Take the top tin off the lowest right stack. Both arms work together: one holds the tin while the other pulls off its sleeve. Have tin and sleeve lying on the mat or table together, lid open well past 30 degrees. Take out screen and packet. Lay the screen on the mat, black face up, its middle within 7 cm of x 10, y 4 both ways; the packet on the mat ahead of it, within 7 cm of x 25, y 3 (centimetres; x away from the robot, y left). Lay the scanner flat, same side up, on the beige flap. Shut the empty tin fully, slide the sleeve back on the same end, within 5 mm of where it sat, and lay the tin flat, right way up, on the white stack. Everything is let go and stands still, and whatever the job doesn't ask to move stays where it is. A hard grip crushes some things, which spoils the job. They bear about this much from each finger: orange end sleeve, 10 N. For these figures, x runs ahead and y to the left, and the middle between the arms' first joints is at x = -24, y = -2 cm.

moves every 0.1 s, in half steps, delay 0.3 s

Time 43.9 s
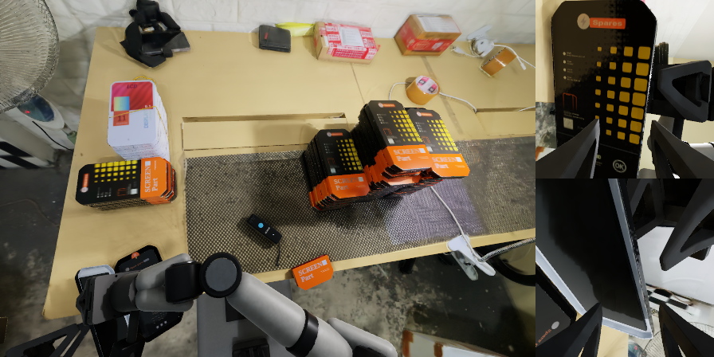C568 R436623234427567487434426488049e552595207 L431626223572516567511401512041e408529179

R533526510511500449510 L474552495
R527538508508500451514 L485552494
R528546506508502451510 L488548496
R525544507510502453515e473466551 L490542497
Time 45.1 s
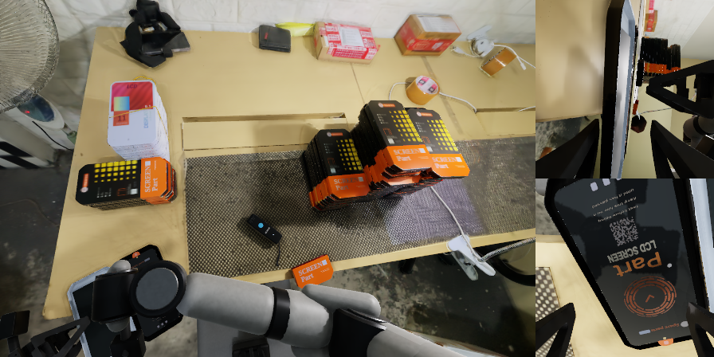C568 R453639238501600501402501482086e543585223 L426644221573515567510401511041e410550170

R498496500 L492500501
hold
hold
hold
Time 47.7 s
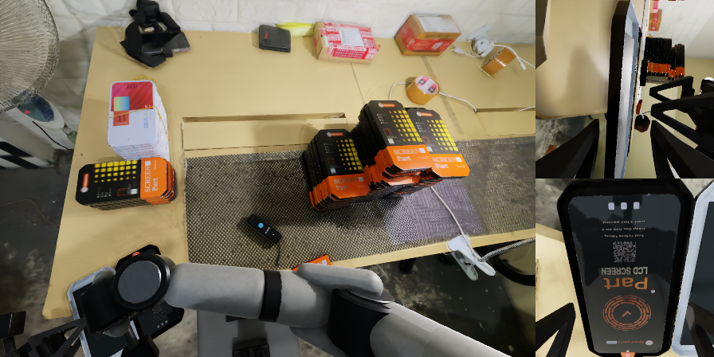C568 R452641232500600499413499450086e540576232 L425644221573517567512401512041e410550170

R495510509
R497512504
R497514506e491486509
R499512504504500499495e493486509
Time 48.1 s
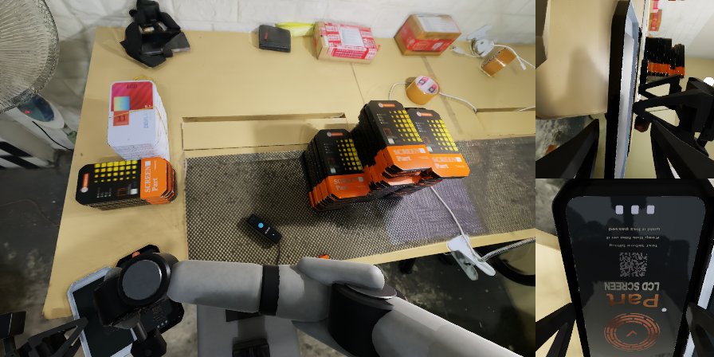C568 R452644233500600499414499449086e539574234 L425644221573517567512401512041e410550170

R505508505503500496495
R509508507503502496495
R505504505
R503502504
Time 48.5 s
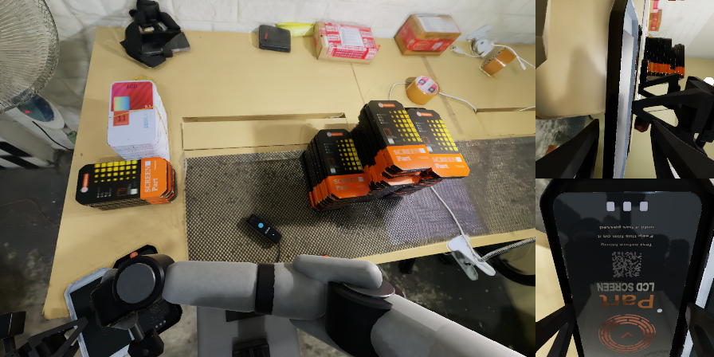C568 R451645233498600500414499448084e538572235 L425644221573517567512401512041e410550170

R503500504
R504500503502500498495
R504502503502500498495
R502502502500500500490
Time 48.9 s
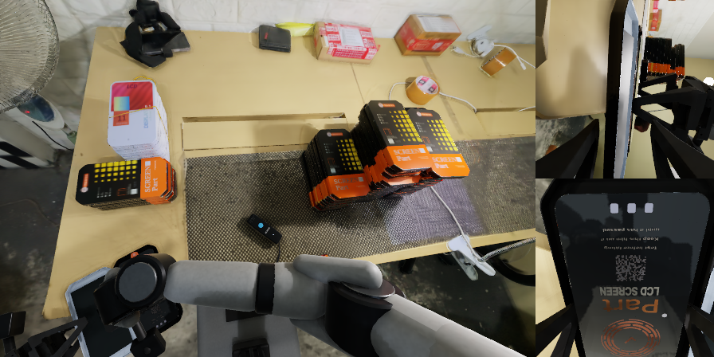C568 R451646233499600500414499449081e538572235 L425644221573517567512401512041e410550170

R502500502500500500490
R500500500500500500495
R502502500500500500495
R502500500500500500495
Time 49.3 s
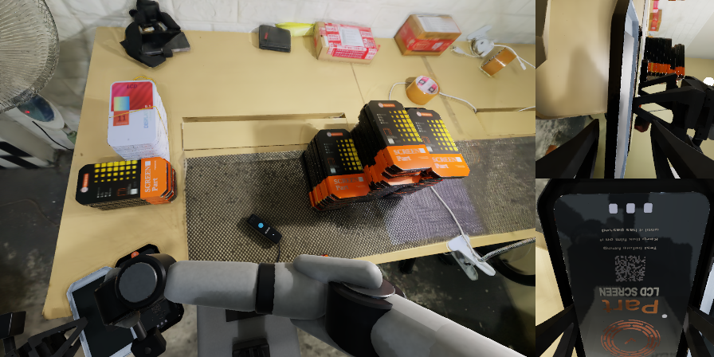C568 R452646233500600500414500449078e538572235 L425644221573517567512401512041e410550170

R502500502500500500505
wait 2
R499500504
R501502506500504500500
R500502512500514500500
R502502516500522500500
R504502519500526500500
R504502517500528500500e509496505
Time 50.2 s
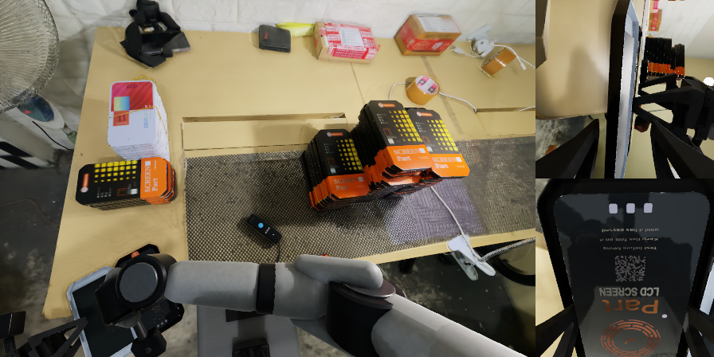C568 R452646234500600500413500450078e538572235 L425644221573517567512401512041e410550170

R504502517500528500500e507494507
R504502515500526500500
R504502517500526500500
R502502514498528500500
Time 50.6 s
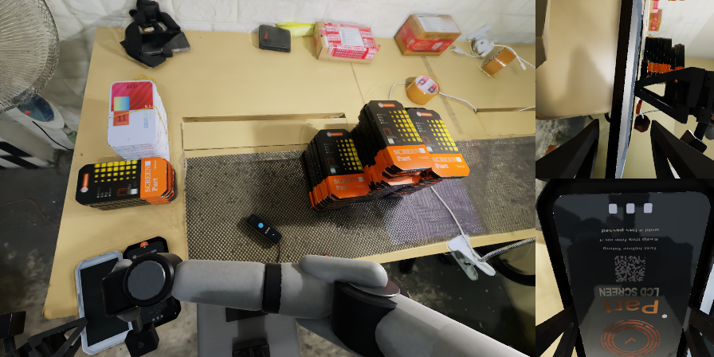C568 R452646238500600501405500469078e540573234 L425644221573517567512401512041e410550170

R501502508498518500500
Re499496504
Re497494504
hold
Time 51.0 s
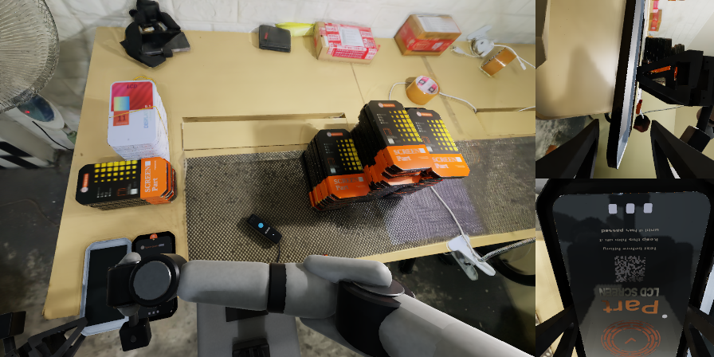C568 R452646241499600501401500485078e542574235 L425644221573517567512401512041e410550170

hold
hold
R498482498
R498462498
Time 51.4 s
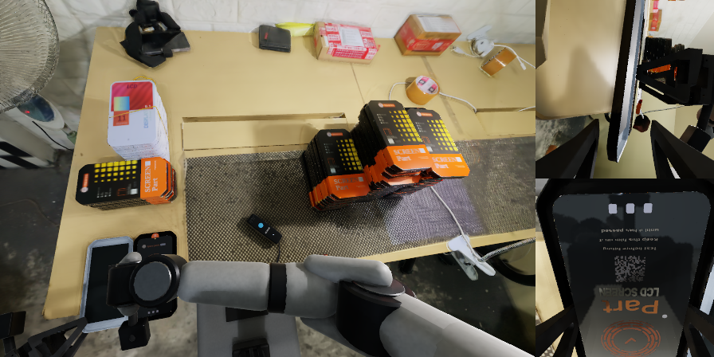C568 R453646241500600501401500486078e542573235 L425644221573517567512401512041e410550170

R498438498
R492422499e508464529
R504418513e517452539
R520424529
R554448553502498502500
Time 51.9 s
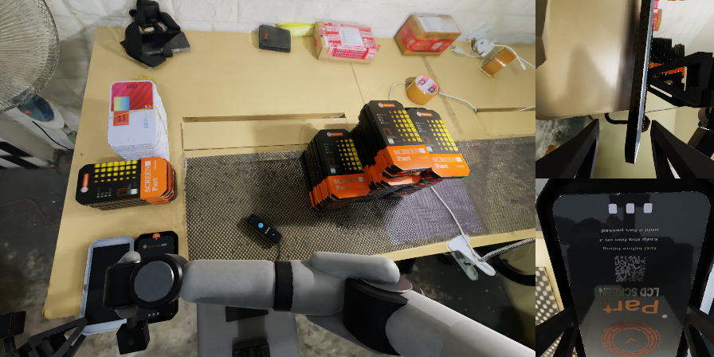C568 R454640240501600500401501487078e544572237 L425644221573517567512401512041e410550170

R586478570e574448536
R604496580500498498500e582438533
R600490582
R579506557502500502500
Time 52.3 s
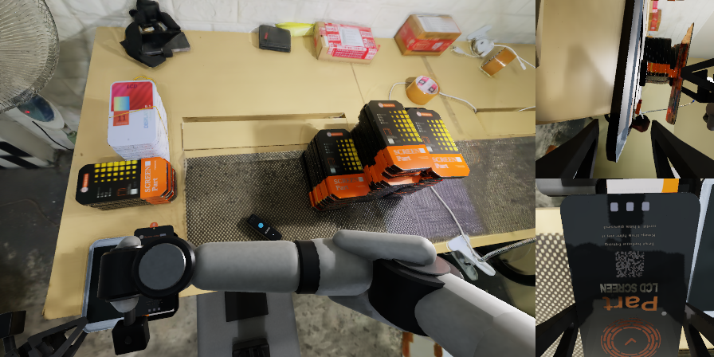C568 R463629248500600499401499486078e553563243 L425644221573517566512401512041e410550170

R564528535502502502500
R539546507
R521552493502502500500
R505548480
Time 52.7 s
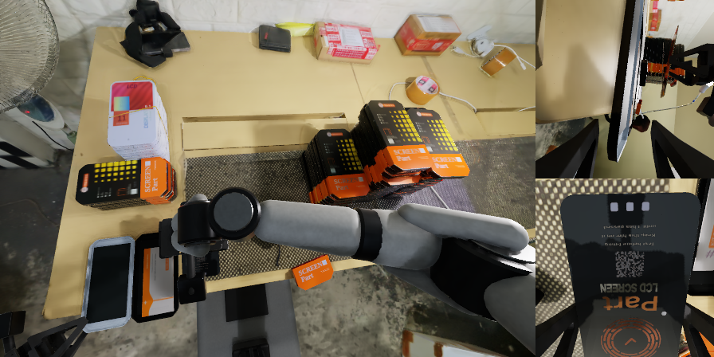C568 R480630261501600500401501487078e566556247 L425644221573517567512401512041e410550170

R496538481
R493522493
R489512494
R488508496
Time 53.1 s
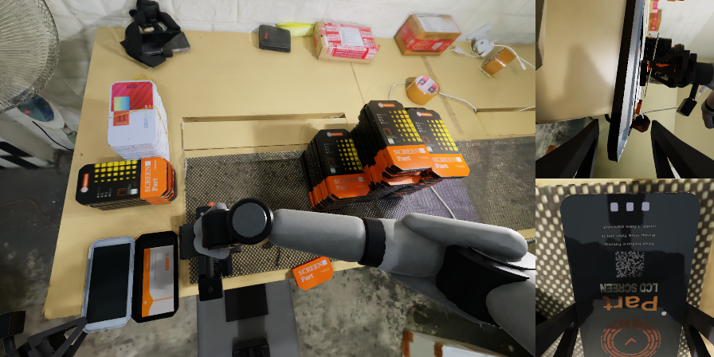C568 R486641259501600500401501488078e569559244 L425644221573517567512401512041e410550170

R490508497
R490504497500498502514
R488498496500498502512
R490496497502498502508
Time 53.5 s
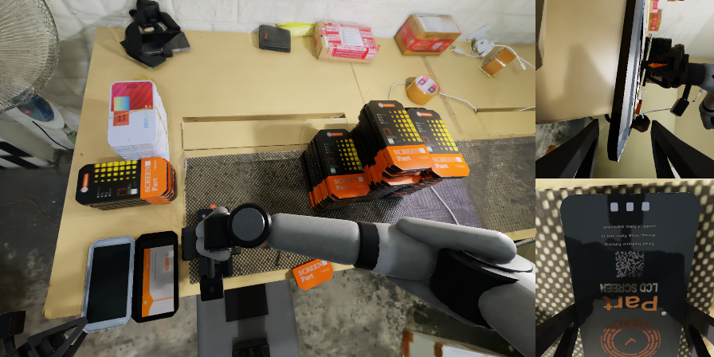C568 R485644259501600500401501488078e568560244 L425644221573517567512401512041e410550170

R490496497
R492496497
R492496497
R494496497
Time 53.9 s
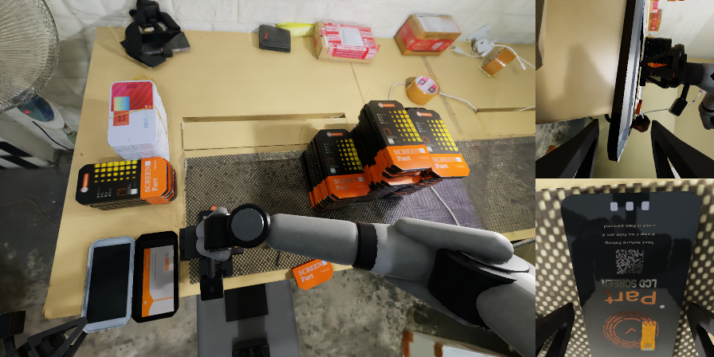C568 R485645259501600500401501488088e568560244 L425644221573517567512401512041e410550170

R494498497
R494498497
R496498497
hold
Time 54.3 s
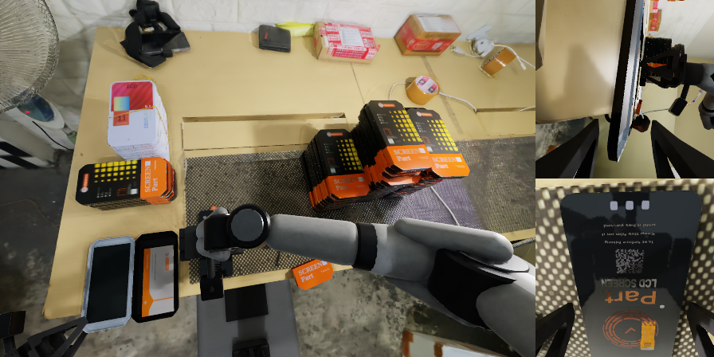C568 R485644259501600501401501488088e568560244 L425644221573517567512401512041e410550170

hold
hold
hold
R494468497
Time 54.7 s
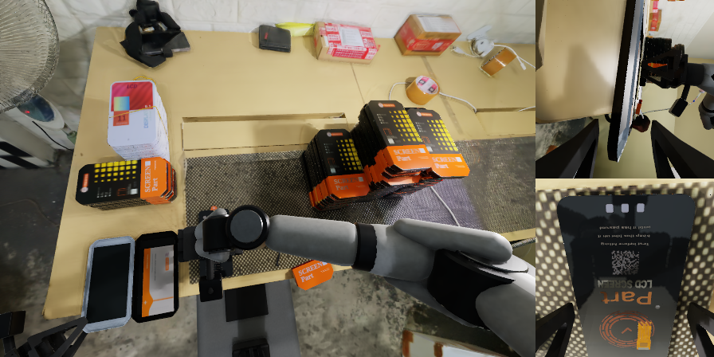C568 R485644259500600501401501488088e568560244 L425644221573517567512401512041e410550170

R489434494
R461442477
R438470464
R413494438498500498495
R403502427496498497495
R411506440498498498494
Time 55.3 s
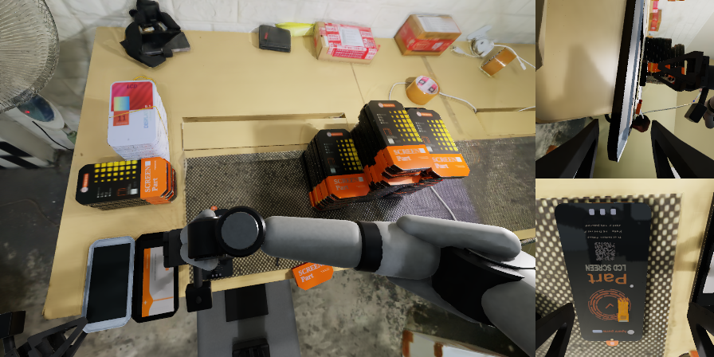C568 R476634254499600502401499487088e564560244 L425644221573517567512401512041e410550170

R422504451e422504492
R448510469e442494496
R466510483
R478512497
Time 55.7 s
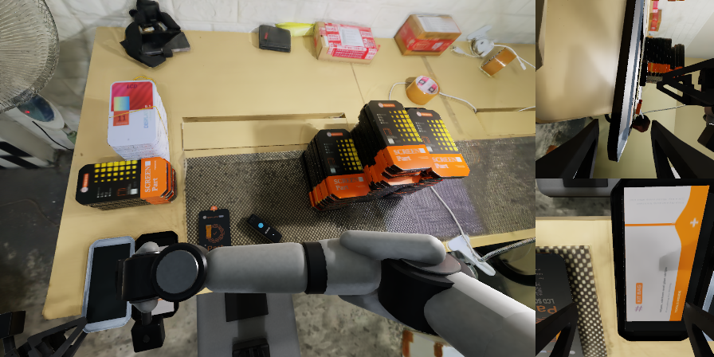C568 R458635241500600501401500485081e550564242 L425644221573517567512401512041e410550170

R488518500
R496514499
R500506502e495490505
R502504502e497488506
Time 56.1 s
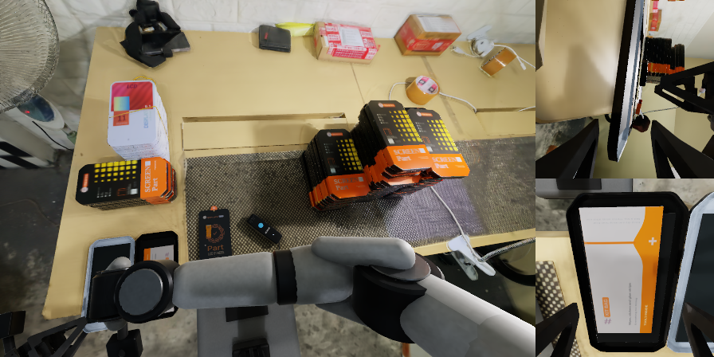C568 R453637239500600501401500485081e543564242 L425644221573517567512401512041e410550170

R505504507
R503502508
R503502504
R504500503
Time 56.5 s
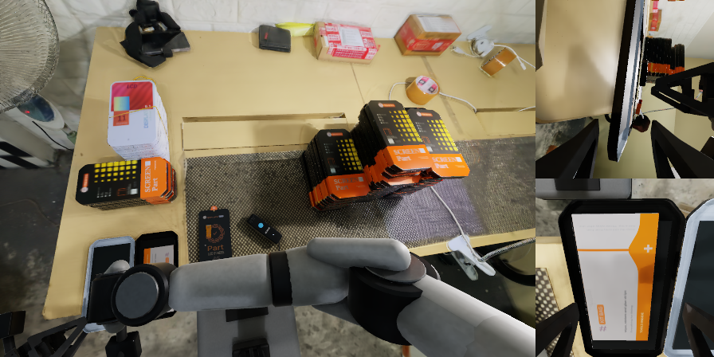C568 R452638238500600501401500484081e542563241 L425644221573517567512401512041e410550170

R501500504
hold
hold
hold
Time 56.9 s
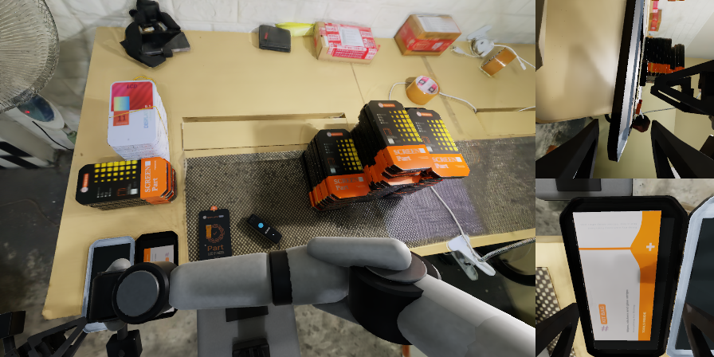C568 R453638238500600501401500485081e542563242 L425644221573517567512401512041e410550170

hold
R505512505500500500495
R511524508500500500495
R513528508500498500495
R511528506
R508526501
R504522499
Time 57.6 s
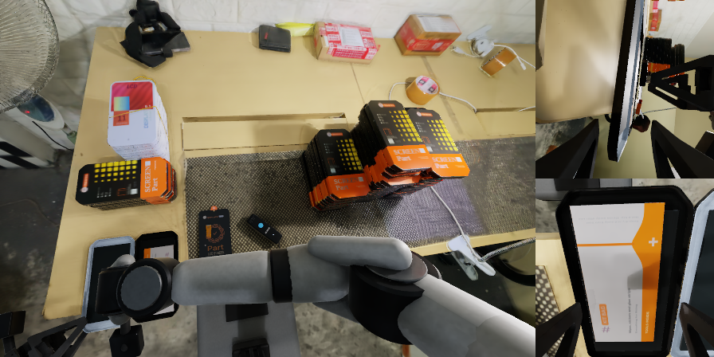C568 R454640240500600500401500486075e542563242 L425644221573517567512401512041e410550170

R501520496
R501520496
R499512494502498500495
R499506494502498500495
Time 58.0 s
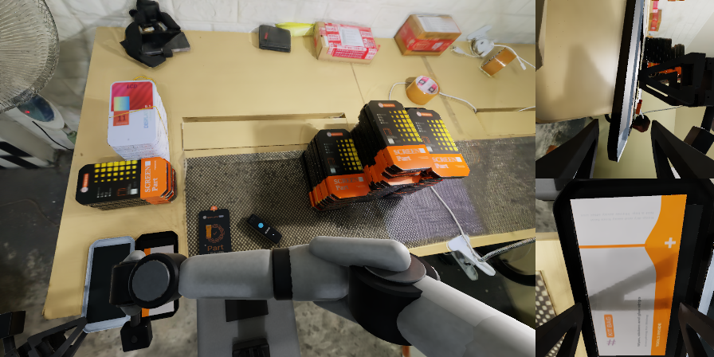C568 R455645241500600500401500487074e542564241 L425644221573517567512401512041e410550170

R503506494
R503506492
R503506492
R501504492
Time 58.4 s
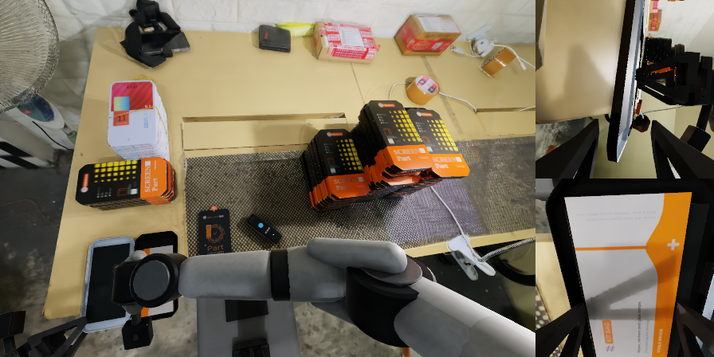C568 R454646241499600500401499487070e541565241 L425644221573517567512401512041e410550170

R503504494500498498495
R505504495500498498495
R506504499500500498490
R506504501500500498490
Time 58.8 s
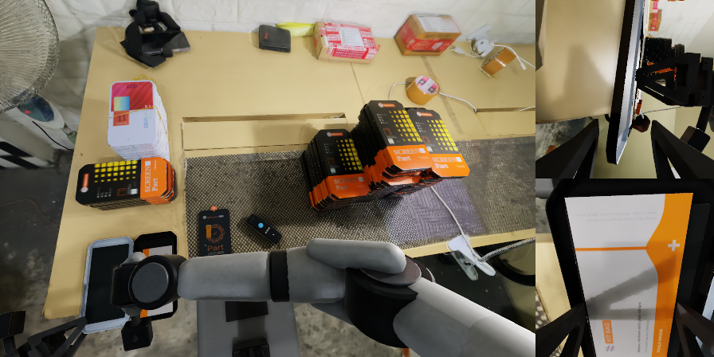C568 R454646241499600501401499486069e541565240 L425644221573517567512401512041e410550170

R506504501500500500490
R506504501500500498495
R506504501500500498495
R506504501500500498495
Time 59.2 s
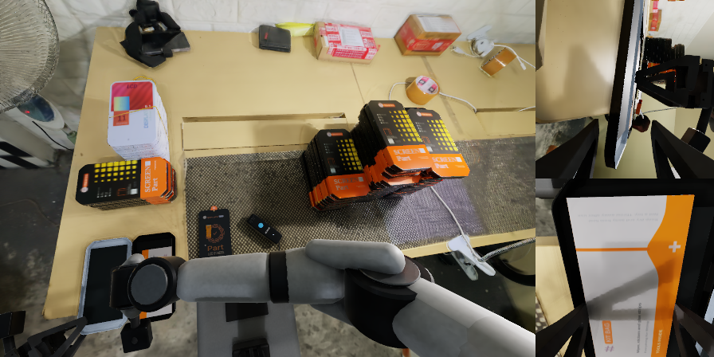C568 R454646240499600501401499485064e541565240 L425644221573517567512401512041e410550170

R506504501500500500505
R506504501
R506504501
R504504503
R504502503
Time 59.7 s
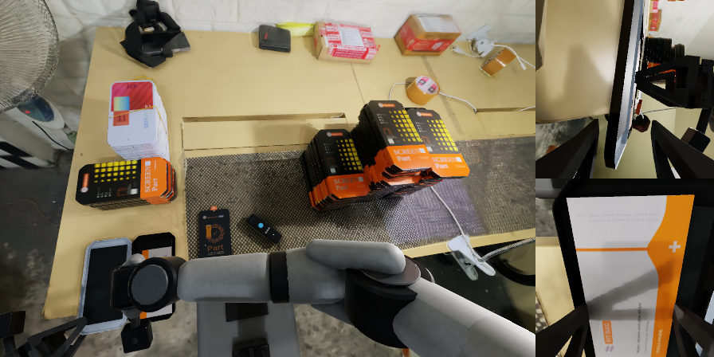C568 R454646240499600501401499485064e541565240 L425644221573517567512401512041e410550170

R504502503
R504502503
R506482503
R504462503
R516448520
R515434540500498502500
R535434575500496502500
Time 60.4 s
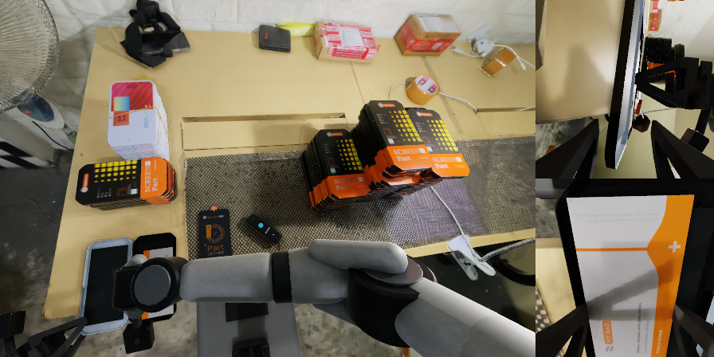C568 R457645240501600501401501485064e544564242 L425644221573517567512401512041e410550170

R552438596502494502500
R564454613
R563468617
R563484621499504504500
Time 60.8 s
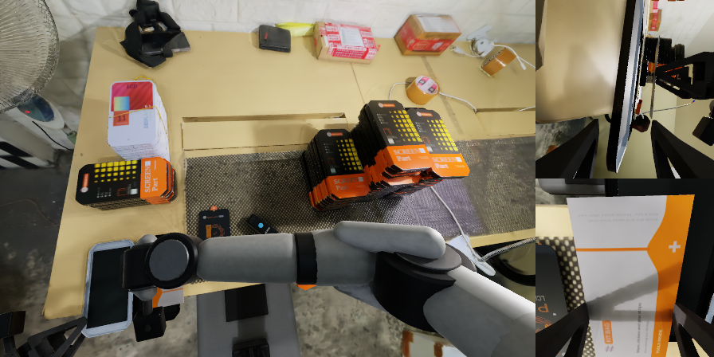C568 R465635251501600500402501483064e551558246 L425644221573517567512401512041e410550170

R568496630500508502500
R566500630500508502500
R560498625501506504500
R543504604503504504500
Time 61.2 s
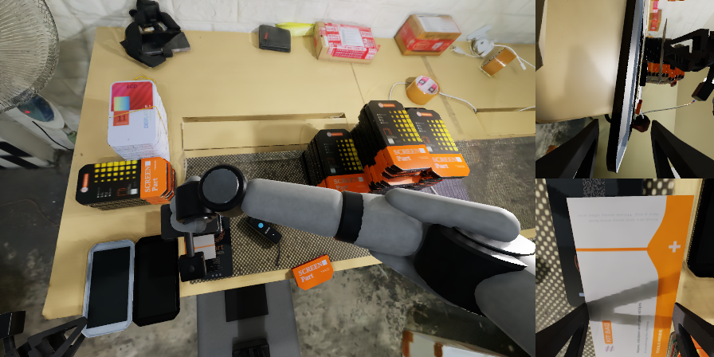C568 R478634271501600500401501483064e558551249 L425644221573517567512401512041e410550170

R527510586
R499516554501498506500
R483522534501498506500
R474518511499498506500
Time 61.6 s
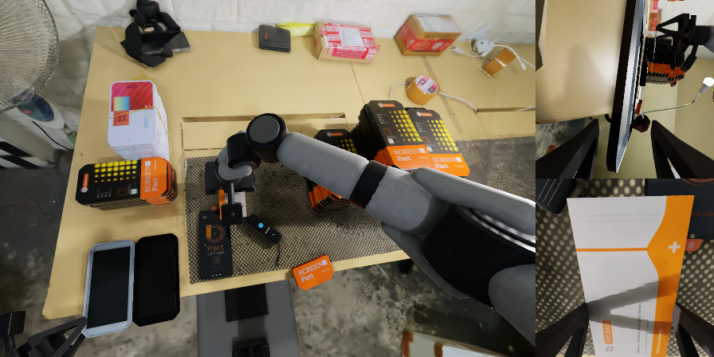C568 R496638297503600501401503488064e556549251 L425644221573517567512401512041e410550170

R471508502499498508500
R471498504499498508500
R475498503
R474496499499500506517e492506499
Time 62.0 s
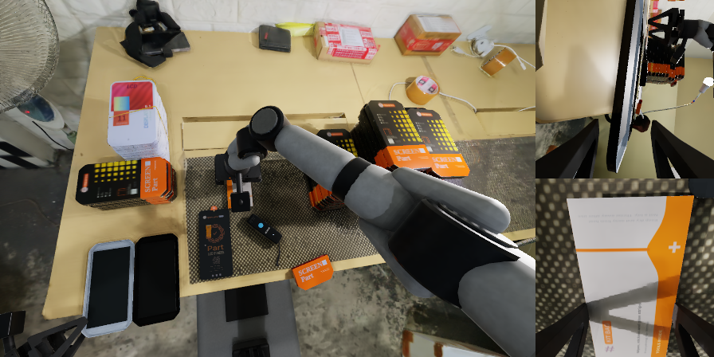C568 R497644301502600501401503488064e549549251 L425644221573517567512401512041e410550170

R474490499501498506517
R478488501501498504512
R481488504
R483486506
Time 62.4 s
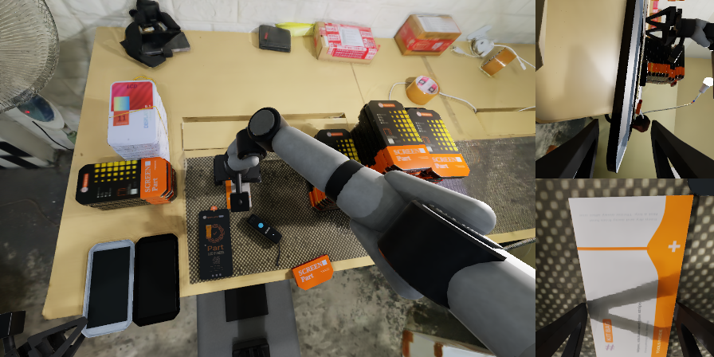C568 R496645301501600500401501488078e547550251 L425644221573517567512401512041e410550170

R483486506
R486490502
R490492501
R494496501
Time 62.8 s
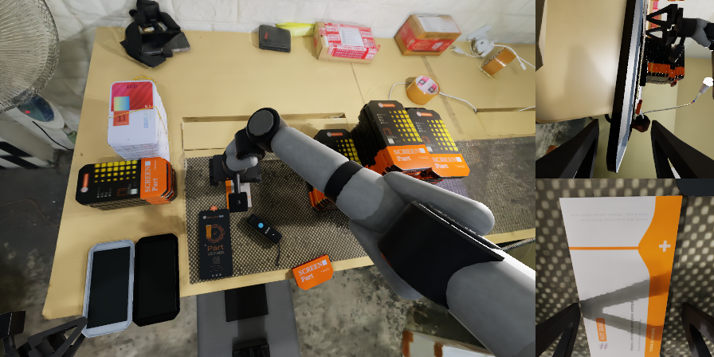C568 R495645301501600500401501488079e547550251 L425644221573517567512401512041e410550170

R496496501
R496498499
hold
hold
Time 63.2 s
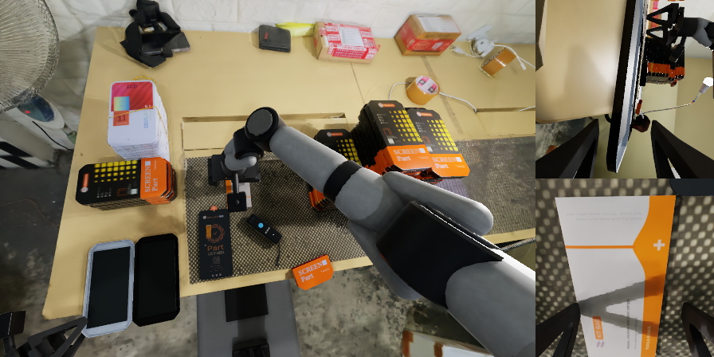C568 R495645301500600500401500488079e547550251 L425644221573517567512401512041e410550170

R498468488
R495438475
R486424452501502506500
R488430434501504510500
R472456408494498533500
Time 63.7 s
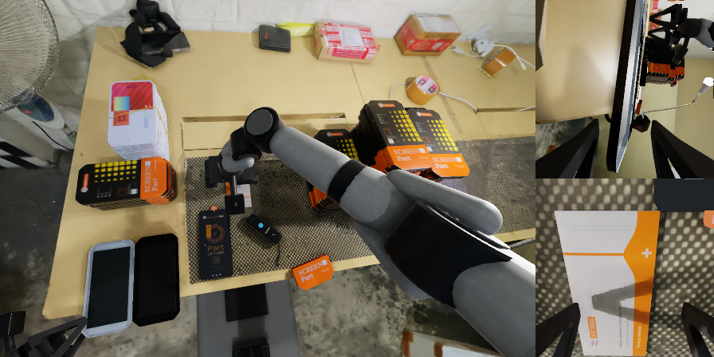C568 R491639296499600499401499485079e553549251 L425644221573517567512401512041e410550170

R458478404489498555500
R450492401487500567505e586554459
R449502395487498567505e569570449
R446506402486500559505
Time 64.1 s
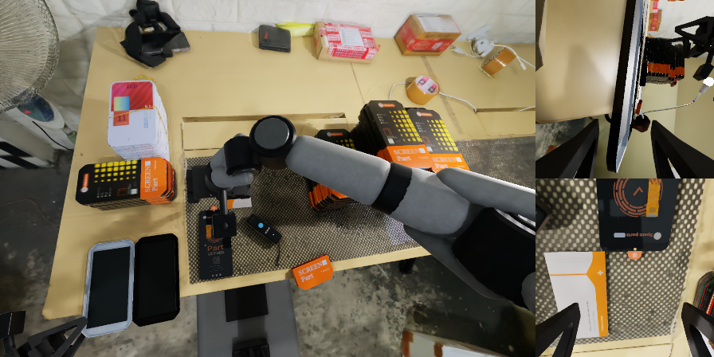C568 R482625281475597497405475484079e569549248 L425644221573517567512401512041e410550170

R446506416490502549500
R447512425493502535500
R446516422495502526500
R449524427496502516500
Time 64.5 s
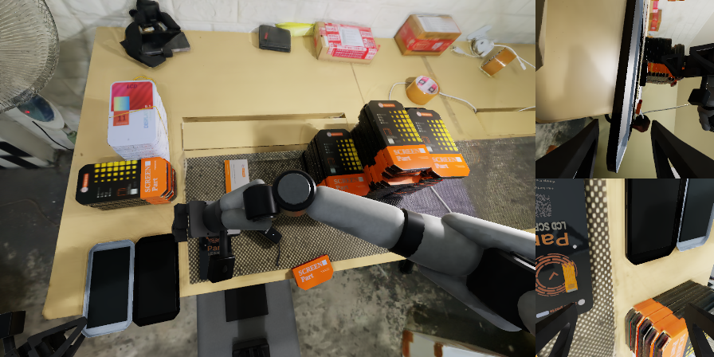C568 R471626262438578490423437486084e579560241 L425644221573517567512401512041e410550170

R443518430498502516500
R442516434498502516500
R445518430496502514500
R465512457497502508500
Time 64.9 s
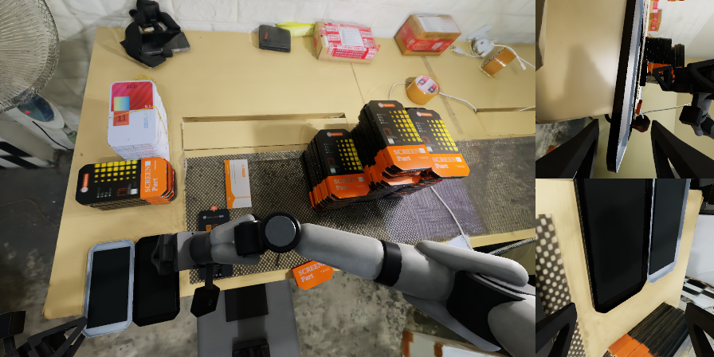C568 R462630249429569489432428488084e578569235 L425644221573517567512401512041e410550170

R488508486e494518485
R499504506e501508492
R501502508
R502506500
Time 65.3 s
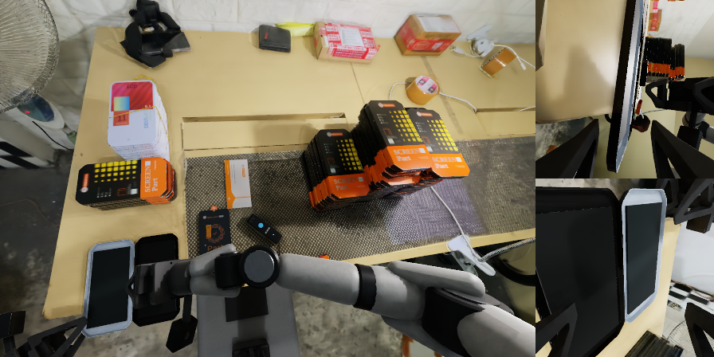C568 R454632238425564488436424490084e574575231 L425644221573517566512401512041e410550170

R502506500
hold
hold
hold
hold
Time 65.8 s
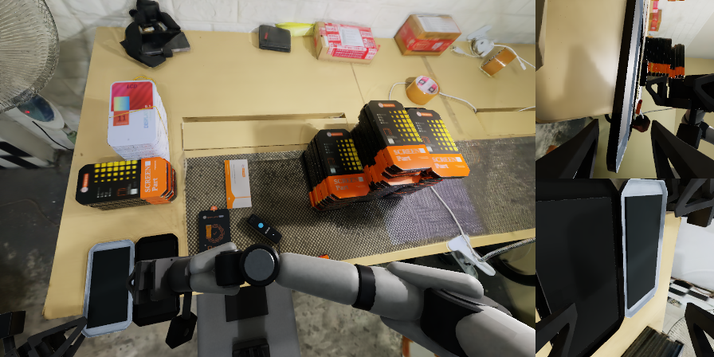C568 R454632240424564489437423490084e574576230 L425644221573517567512401512041e410550170

R500508500
R500514500
R500520500
R496518499
R494514499 L504492501
R494516499 L508482501
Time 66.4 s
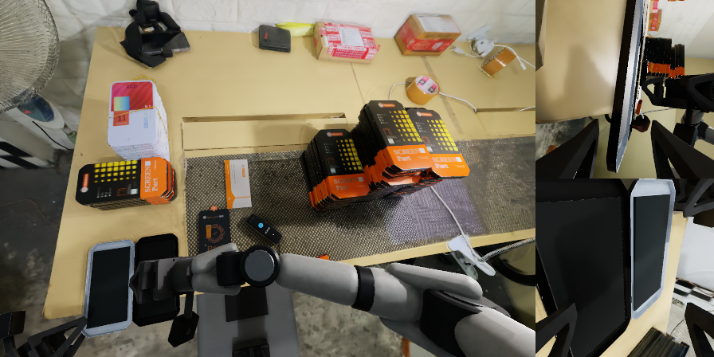C568 R455635240425565490435424490084e574576230 L425644221573517567512401512041e410549171

R496508501 L506468499
R500506500 L502458500
R502506500 L505446511
R502506500 L511440524
